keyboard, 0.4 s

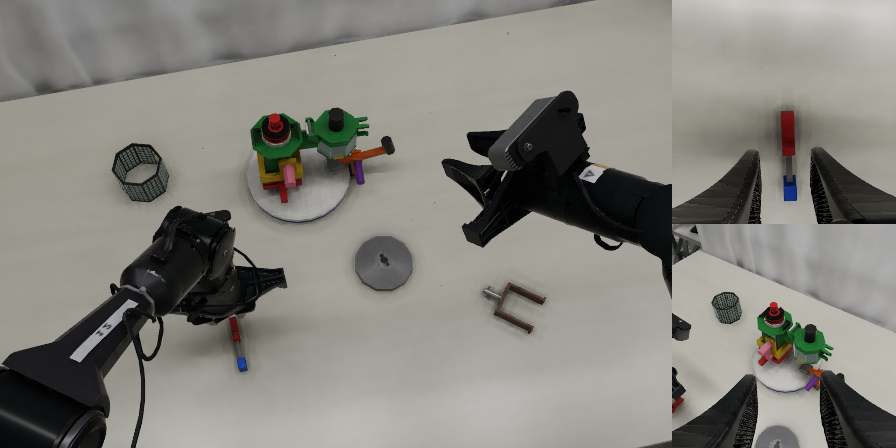R 130 641 369, -65 50 58, 66 0 75, 33. L -141 916 301, 0 100 -2, 97 0 24, 27. Camera 986, 0 91 42, 100 0 0

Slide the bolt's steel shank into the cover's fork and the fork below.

L> w1
